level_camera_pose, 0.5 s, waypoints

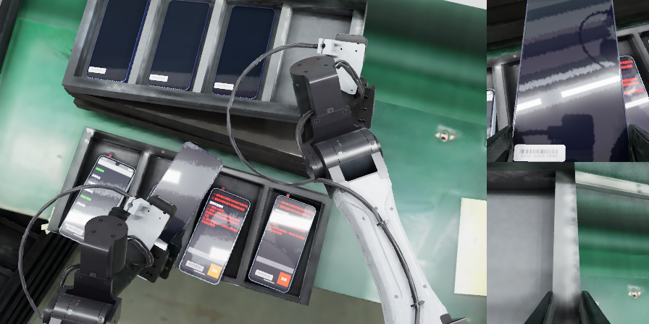R 158 869 349, 29 64 71, 96 -21 -21, 18. L -139 984 142, 35 71 61, 87 0 -50, 77. Camera 1134, 0 97 24, 100 0 0
R539717337529564571596479479018 L465746286535571561587500450077

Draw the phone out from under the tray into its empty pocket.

R539717337529564571596479479000 L465743285536568564587501451036
